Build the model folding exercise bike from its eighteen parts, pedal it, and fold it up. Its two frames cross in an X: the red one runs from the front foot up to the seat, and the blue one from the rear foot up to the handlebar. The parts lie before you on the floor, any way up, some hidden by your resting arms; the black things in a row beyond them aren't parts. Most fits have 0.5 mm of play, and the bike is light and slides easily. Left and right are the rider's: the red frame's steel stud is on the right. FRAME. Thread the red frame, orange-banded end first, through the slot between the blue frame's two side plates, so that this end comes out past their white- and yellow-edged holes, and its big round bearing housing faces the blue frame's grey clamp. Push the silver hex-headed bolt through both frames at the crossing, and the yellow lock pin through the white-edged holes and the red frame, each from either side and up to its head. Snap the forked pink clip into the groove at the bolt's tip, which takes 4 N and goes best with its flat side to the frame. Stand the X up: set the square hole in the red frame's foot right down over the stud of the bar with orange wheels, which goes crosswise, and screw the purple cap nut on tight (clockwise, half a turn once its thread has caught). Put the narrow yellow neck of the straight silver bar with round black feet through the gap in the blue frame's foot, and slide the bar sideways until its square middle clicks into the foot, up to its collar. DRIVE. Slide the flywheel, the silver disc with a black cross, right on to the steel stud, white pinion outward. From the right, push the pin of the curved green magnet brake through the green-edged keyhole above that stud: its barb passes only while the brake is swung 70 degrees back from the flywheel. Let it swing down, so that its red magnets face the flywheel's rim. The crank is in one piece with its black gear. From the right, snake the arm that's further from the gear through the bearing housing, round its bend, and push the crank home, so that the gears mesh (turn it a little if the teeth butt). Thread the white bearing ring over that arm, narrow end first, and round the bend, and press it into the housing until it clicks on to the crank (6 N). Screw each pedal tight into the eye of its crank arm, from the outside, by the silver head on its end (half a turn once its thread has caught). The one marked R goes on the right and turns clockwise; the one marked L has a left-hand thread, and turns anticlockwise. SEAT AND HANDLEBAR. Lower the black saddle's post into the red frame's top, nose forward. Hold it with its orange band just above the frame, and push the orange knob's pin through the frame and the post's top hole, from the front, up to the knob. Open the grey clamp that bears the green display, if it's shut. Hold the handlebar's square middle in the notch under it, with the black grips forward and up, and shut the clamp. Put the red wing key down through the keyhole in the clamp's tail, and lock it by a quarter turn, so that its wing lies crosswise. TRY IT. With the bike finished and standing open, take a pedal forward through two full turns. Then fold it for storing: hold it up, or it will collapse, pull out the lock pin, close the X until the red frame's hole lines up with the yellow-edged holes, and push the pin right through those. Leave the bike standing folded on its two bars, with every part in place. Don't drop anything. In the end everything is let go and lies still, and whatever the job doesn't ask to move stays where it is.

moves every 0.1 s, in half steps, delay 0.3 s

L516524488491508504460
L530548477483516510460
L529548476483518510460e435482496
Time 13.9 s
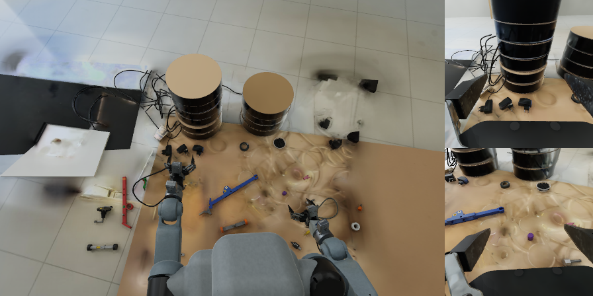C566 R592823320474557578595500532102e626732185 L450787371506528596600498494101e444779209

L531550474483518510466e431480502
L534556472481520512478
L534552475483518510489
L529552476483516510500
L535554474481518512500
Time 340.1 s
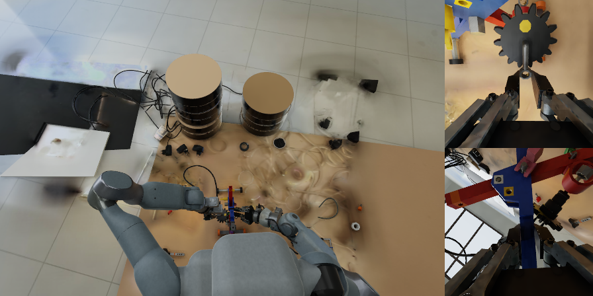C566 R507826308412540526504561421018e621762218 L490839302529595490502489401016e405702300

L489518498500496483490
L490520493498498481490
L489520496500496483490
L490520497501496484490
L492520496501496484490
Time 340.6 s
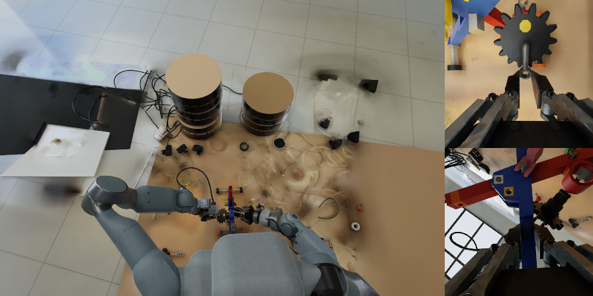C566 R507826308412540526504561421018e621762218 L489842302543590491502489401016e401704296

L492520496501496484490
L492522496500498483490
L495522496500498483490
L492516499498498491490
L494514499498498491490
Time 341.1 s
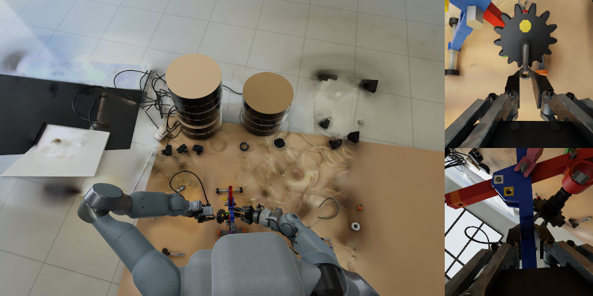C566 R507826308412540526504561421018e621762218 L489846301558581493502490401016e397709291

L501512502502498486490
L495514496501498492490
L493514498500496493490
L498512501500498487490
L496514498500498490490
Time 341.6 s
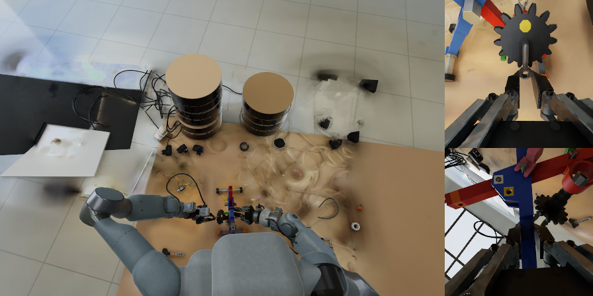C566 R507826308412540526504561421018e621762218 L489849300567574494502490401016e396714289

L494514499500498493490
L500506500
L497504500
hold
hold
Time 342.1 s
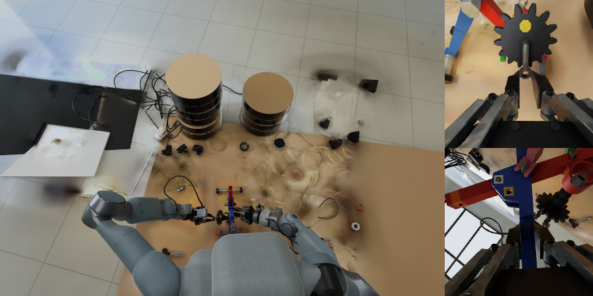C566 R507826308412540526504561421018e621762218 L489851300573568495503490401016e396718288

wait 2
L502502499500500497490
L502506499501500494490
L502510499500498490490
L503512498500498487490
L502518496499498486490
L503520498500498483490
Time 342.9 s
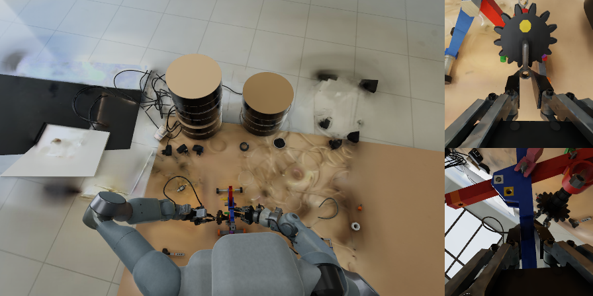C566 R507826308412540526504561421018e621762218 L490852300575565496503490401016e397721287

L502520499501496484490e504550475
L502520499501496484490e500552467
L503516500501496482490
L502518503501496482490
L506520501500498483490
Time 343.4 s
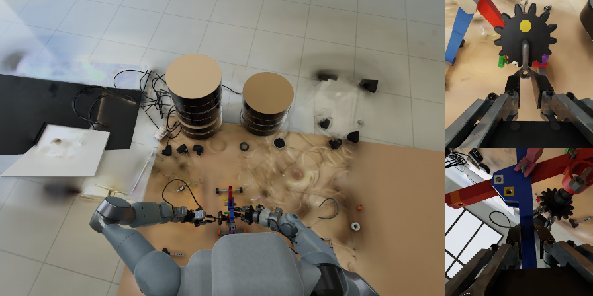C566 R507826308412540526504561421018e621762218 L492855300585553497503490401016e399730284

L504520499500498483490e499576423
L505518504502496483490e497586392
L505514506502492483490
L505514506501492482490
L508512507500494480490
